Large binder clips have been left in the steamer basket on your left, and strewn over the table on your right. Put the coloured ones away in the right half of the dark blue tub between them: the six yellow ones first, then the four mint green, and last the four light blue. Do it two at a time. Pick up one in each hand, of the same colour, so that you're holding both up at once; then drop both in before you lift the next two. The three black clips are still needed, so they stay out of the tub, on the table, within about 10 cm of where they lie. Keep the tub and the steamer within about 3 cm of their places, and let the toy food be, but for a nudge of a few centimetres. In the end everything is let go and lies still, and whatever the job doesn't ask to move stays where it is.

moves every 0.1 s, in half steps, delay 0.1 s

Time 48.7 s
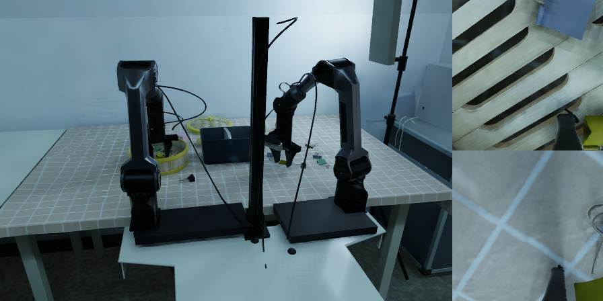C525 R551644531503600500435502576043 L436637527499600500592501540038

R500488500499500502487 L500486500500500500490
R500476500500500500491 L500472500500500500492
R500454500500500500491 L506452502501506498492
R500434500500500500491 L513434506503510499492
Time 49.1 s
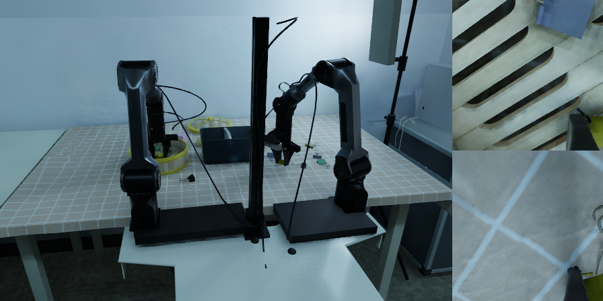C525 R550643531503600500435502576033 L436636527499600500592501540032

R501422498 L527428510506520499490
R502420497 L540430512507528497490
R503420495 L551436514508534498490
R503420495 L557438516508538498490
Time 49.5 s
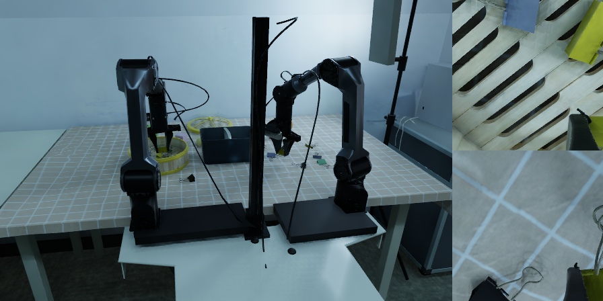C525 R550632532503600501435501576033 L440627529500600502596499530031

R503420495 L558440517508538498490
R504420493 L557440516508538498490
R504442493 L537456510507526497490
R504466493 L519470503504514498490
